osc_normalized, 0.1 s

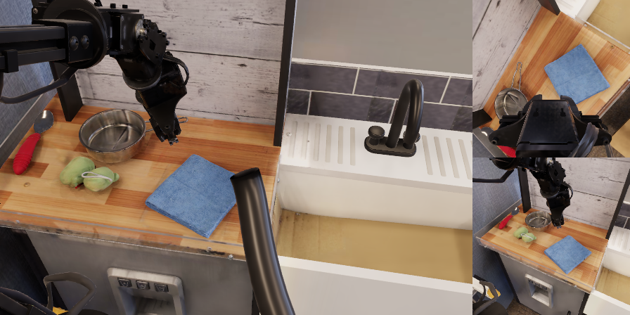R 273 0 267, 36 -2 -93, -77 -57 -29, 23. Camera -121 -158 618, 70 13 -70, 18 -98 0

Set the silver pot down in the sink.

[0.002, 0.041, -0.022, 0.019, 0.019, -0.099, 0.13]
